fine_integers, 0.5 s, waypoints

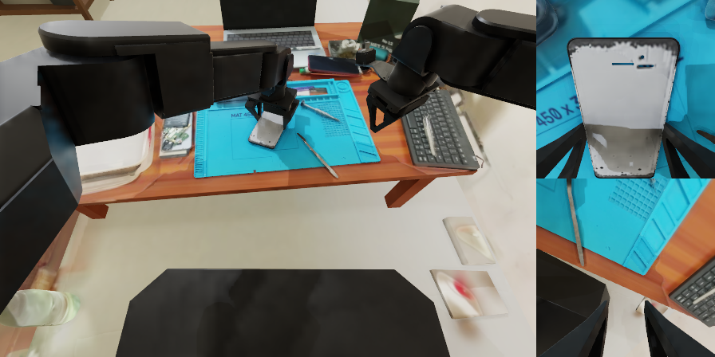R 550 -198 129, -1 1 -100, 55 -83 -1, 35. L 661 18 16, -1 0 -100, -37 -93 1, 72. Base. Camera 218 27 484, 50 0 -87, 0 -100 0
55009,-19774,12882,-29994,-9012,81,3466,66107,1803,1589,30790,-5895,-192,7164,0,0,0

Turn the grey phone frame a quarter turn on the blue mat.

55000,-19747,12884,-29985,-9018,85,3505,64354,3975,2777,29633,-10045,-335,6091,-7,-12,0
